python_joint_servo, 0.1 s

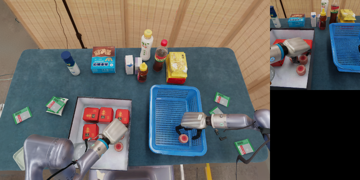R joints 18 -83 72 -53 -47 -75 -79, 280 -294 73, -67 23 -71, 48 86 -17, 51, tips -20 86 120, -36 130 136, -34 80 85, -48 80 71, -62 79 58. L joints -99 -106 32 -102 26 84 26, 334 27 27, 3 -4 -100, 61 -79 5, 39, tips -7 89 121, 8 124 142, 19 78 94, 34 77 79, 51 79 68. Camera 199 -22 831, 41 -7 -91, -12 -99 2
right.servo_j([0.316, -1.455, 1.254, -0.923, -0.829, -1.303, -1.383])
right.gripper.move(0.051)
right.move_thumb(-0.020, 0.086, 0.120)
right.move_index(-0.036, 0.130, 0.136)
right.move_middle(-0.034, 0.080, 0.085)
right.move_ring(-0.048, 0.080, 0.071)
right.move_little(-0.062, 0.079, 0.058)
left.servo_j([-1.728, -1.857, 0.552, -1.775, 0.462, 1.469, 0.446])
left.gripper.move(0.039)
left.move_thumb(-0.007, 0.089, 0.121)
left.move_index(0.008, 0.124, 0.142)
left.move_middle(0.019, 0.078, 0.094)
left.move_ring(0.034, 0.077, 0.079)
left.move_little(0.051, 0.079, 0.068)

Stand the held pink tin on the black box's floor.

right.servo_j([0.321, -1.464, 1.251, -0.908, -0.831, -1.307, -1.394])
right.gripper.move(0.058)
right.move_thumb(-0.020, 0.087, 0.119)
left.servo_j([-1.721, -1.865, 0.554, -1.764, 0.459, 1.466, 0.447])
left.gripper.move(0.000)
